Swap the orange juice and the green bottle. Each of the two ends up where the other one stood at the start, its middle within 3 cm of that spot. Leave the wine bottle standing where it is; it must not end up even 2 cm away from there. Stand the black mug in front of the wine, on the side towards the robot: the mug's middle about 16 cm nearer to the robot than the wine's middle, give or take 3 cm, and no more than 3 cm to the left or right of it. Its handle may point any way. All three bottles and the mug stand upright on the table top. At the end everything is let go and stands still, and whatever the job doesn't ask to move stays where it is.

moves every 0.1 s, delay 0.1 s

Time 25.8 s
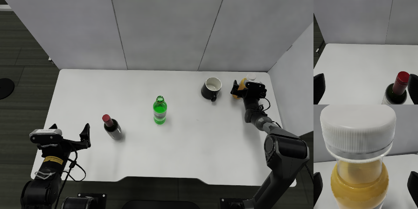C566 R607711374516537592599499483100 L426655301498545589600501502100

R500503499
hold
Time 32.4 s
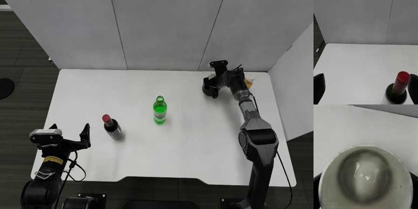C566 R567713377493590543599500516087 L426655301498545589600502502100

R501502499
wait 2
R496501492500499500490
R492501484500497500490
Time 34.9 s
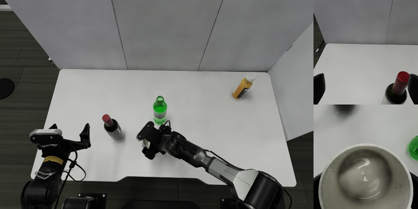C566 R488704300463589526557500582087 L426655301498545589600502502100

R437511463499487498490
R436513463499486499490
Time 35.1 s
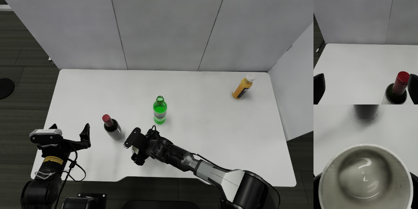C566 R477705295462589523551500586087 L426655301498545589600502502100

R436516464499486499490
R436519464499486498490
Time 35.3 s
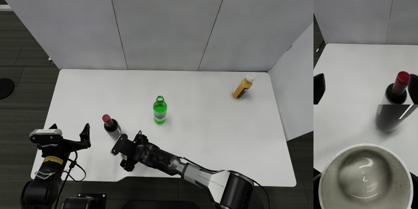C566 R468706291460590521546500589087 L426655301498545589600502502100

R444523468499487498490
R453525471499489498490
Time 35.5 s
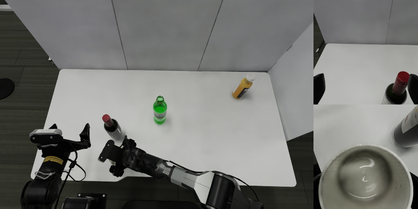C566 R454709285459590517537499593087 L426655301498545589600502502100

R472531481499493499490
R486535490499496499490
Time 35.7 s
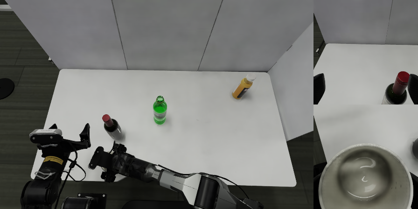C566 R447713280458590514531499595087 L426655301498545589600502502100

R495532497
R498528499
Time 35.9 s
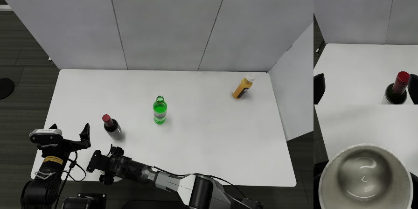C566 R445717279459590513529499596087 L426655301498545589600502502100

R499521499
R499517499
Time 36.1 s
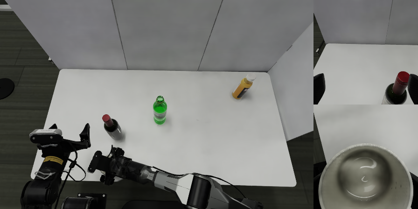C566 R445721279459590513529499596087 L426655301498545589600502502100

R499513499499500500514
R500512499499500499514
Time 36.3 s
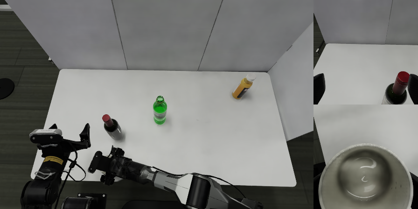C566 R444721279458590513529499596088 L426655301498545589600502502100

R501512499499500499512
R503513498
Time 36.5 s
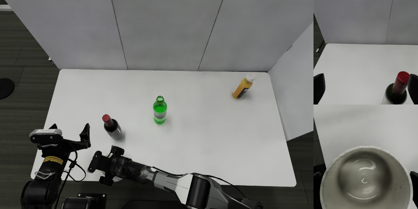C566 R443721279457589514529499596100 L426655301498545589600502502100

R504513498
R504514498499500497500
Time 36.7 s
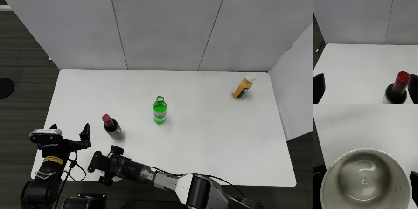C566 R443721279456589514529499596100 L426655301498545589600502502100

R504513497499500497500
R504512498499500497500
R504511498499500497500
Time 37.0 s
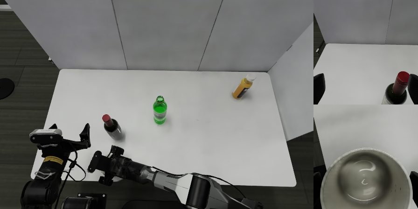C566 R443721279457589514529499596100 L426655301498545589600502502100

R503509498
R502505498
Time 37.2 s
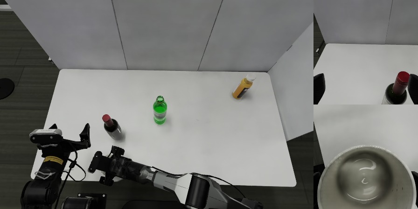C566 R444722279457589514529499596100 L426655301498545589600502502100

R501502499
hold
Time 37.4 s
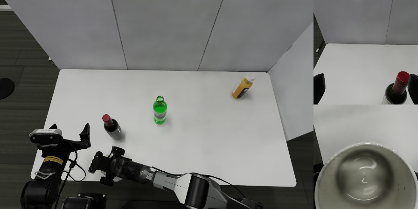C566 R444724279458590513529499596100 L426655301498545589600502502100

hold
R505491498
R510482497
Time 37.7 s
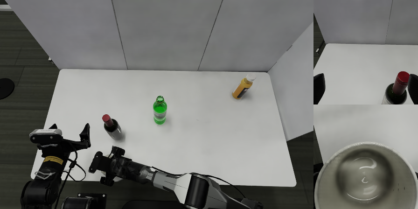C566 R444724279459590513529499596100 L426655301498545589600502502100

R519464495
R524446494
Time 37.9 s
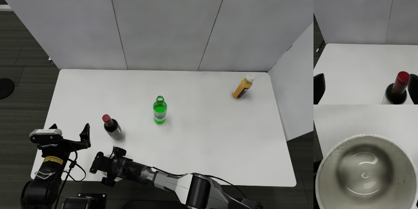C566 R447722278460591513529499596100 L426655301498545589600502502100

R522444494
R519450495
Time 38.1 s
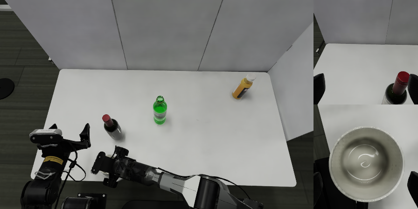C566 R450714277460591513529499596100 L426655301498545589600502502100

R512470497
R507486499
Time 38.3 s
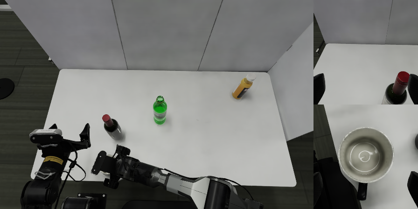C566 R453706276459590513529499596100 L426655301498545589600502502100

R504494500
R502496500
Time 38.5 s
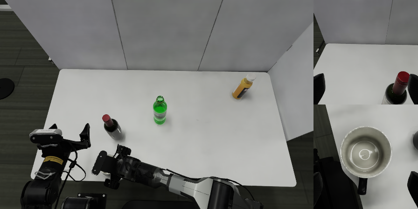C566 R453705276459590513529499596100 L426655301498545589600502502100

R501495500
R501494501
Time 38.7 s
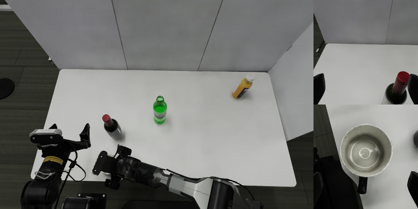C566 R454705275459590513529499596100 L426655301498545589600502502100

R501494501
R500496501
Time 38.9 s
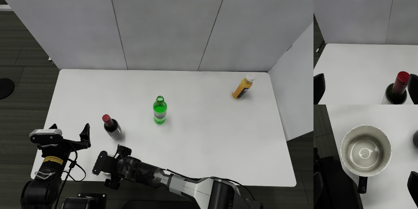C566 R454704275459590513529499596100 L426655301498545589600502502100

hold
hold
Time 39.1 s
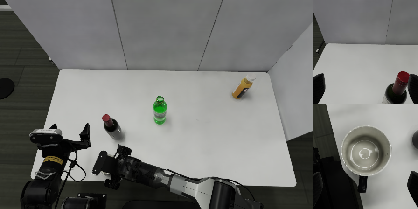C566 R454704275459590513529499596100 L426655301498545589600502502100

hold
hold
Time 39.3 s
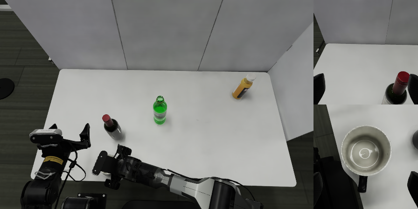C566 R454704275459590513529499596100 L426655301498545589600502502100

hold
hold
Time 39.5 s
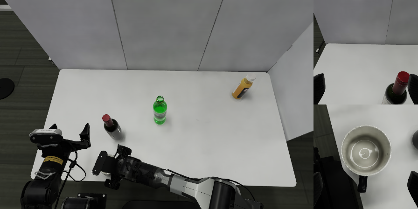C566 R454704275459590513529499596100 L426655301498545589600502502100

hold
hold
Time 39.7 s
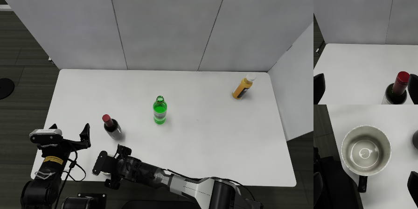C566 R454704275459590513529499596100 L426655301498545589600502502100

hold
hold
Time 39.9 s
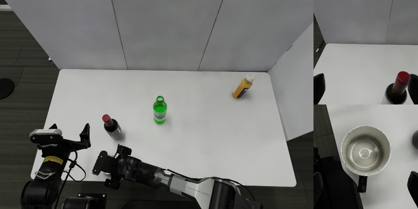C566 R454704275459590513529499596100 L426655301498545589600502502100

hold
hold
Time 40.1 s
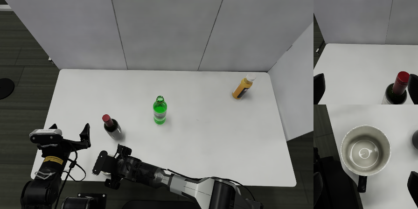C566 R454704276459590513529499596100 L426655301498545589600502502100

hold
